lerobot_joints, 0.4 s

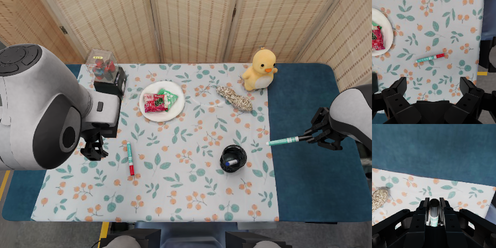R joints -3 -21 -17 -149 7 127 15, 383 -353 231, 3 20 -98, -99 -11 -5, 16. L joints 1 -41 1 -153 -1 113 46, 332 257 309, 1 -2 -100, -100 -2 -1, 85. Camera 141 24 861, 40 2 -92, 3 -100 -1
{"right_j1.pos": -3.4, "right_j2.pos": -21.2, "right_j3.pos": -16.8, "right_j4.pos": -149.4, "right_j5.pos": 6.9, "right_j6.pos": 126.6, "right_j7.pos": 15.1, "right_grip.pos": 19, "left_j1.pos": 1.0, "left_j2.pos": -40.8, "left_j3.pos": 1.1, "left_j4.pos": -153.1, "left_j5.pos": -0.5, "left_j6.pos": 112.8, "left_j7.pos": 45.8, "left_grip.pos": 100}

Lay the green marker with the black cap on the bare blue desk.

{"right_j1.pos": -3.8, "right_j2.pos": -1.0, "right_j3.pos": -27.3, "right_j4.pos": -135.5, "right_j5.pos": 22.9, "right_j6.pos": 117.4, "right_j7.pos": -4.5, "right_grip.pos": 0, "left_j1.pos": 1.0, "left_j2.pos": -40.8, "left_j3.pos": 1.1, "left_j4.pos": -153.1, "left_j5.pos": -0.5, "left_j6.pos": 112.8, "left_j7.pos": 45.8, "left_grip.pos": 100}
